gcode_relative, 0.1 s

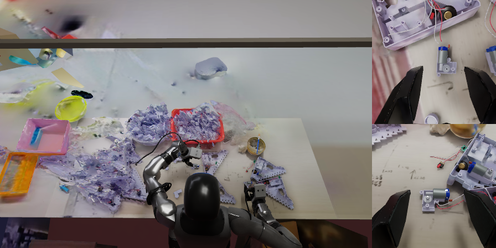R 192 -264 52, 88 11 -46, 13 -99 1, 59. L 308 36 57, -12 -46 -88, -98 21 2, 45. Camera -120 45 1102, 54 3 -84, 5 -100 -1

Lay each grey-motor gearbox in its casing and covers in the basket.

T1 G91 G1 X0.2 Y0.1 Z-1.0 A0.0 B0.0 C0.0 S60.1
T2 G91 G1 X0.1 Y-0.7 Z-0.7 A0.0 B0.0 C0.0 S44.6
